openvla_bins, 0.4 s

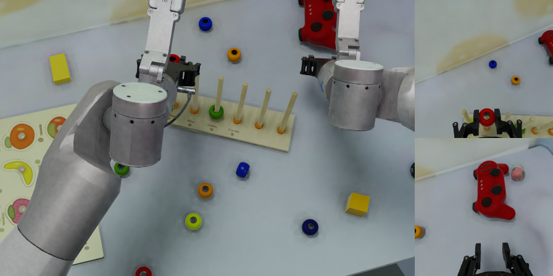R 202 -133 899, 6 -32 95, 100 7 -4, 33. L -56 -119 811, 9 -42 91, 99 15 -2, 24. Camera 842, 0 -41 -91

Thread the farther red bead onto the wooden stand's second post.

128 128 128 128 128 128 118 130 121 133 127 128 129 65
